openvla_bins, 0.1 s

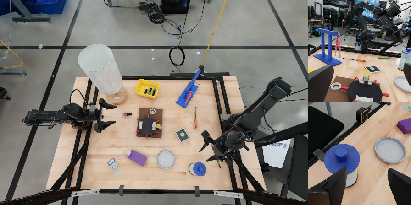R 248 258 717, -62 67 40, -62 -73 28, 46. L -207 63 767, 100 -5 0, 4 85 -52, 80. Camera 932, -1 -41 -91

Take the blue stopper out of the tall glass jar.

129 133 127 131 130 123 143 128 128 128 128 128 128 255
